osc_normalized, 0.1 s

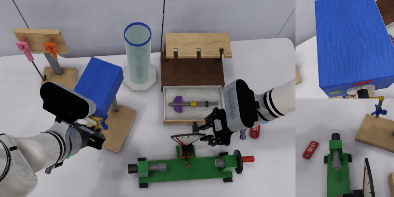R 352 -131 155, 1 54 -84, 100 -3 0, 21. L 364 134 207, 40 -26 -88, -55 -83 -1, 6. Camera 133 33 914, 39 -4 -92, -9 -100 0

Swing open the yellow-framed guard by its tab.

[0.000, 0.000, 0.000, 0.000, 0.000, 0.000, 0.17, -0.015, 0.025, 0.000, 0.014, 0.014, -0.107, 0.93]
